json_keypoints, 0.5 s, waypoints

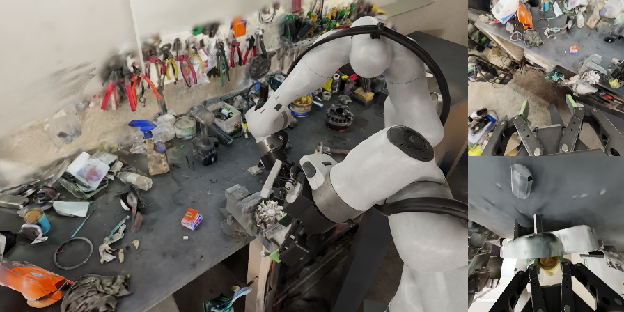R 345 -160 43, -60 46 -65, -43 -87 -22, 47. L 346 356 397, 48 -2 -88, -2 -100 2, 88. Camera 324 808 997, 20 -74 -64, -96 -27 1
{"right": {"points": [417.1, -215.5, 121.4, 359.2, -130.8, 50.8, 330.6, -189.2, 35.8]}, "left": {"points": [288.8, 358.6, 502.7, 345.2, 302.0, 398.3, 347.5, 409.5, 396.6]}}

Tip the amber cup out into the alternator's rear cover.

{"right": {"points": [405.0, -210.5, 143.2, 350.9, -147.6, 55.5, 340.8, -170.6, 49.1]}}
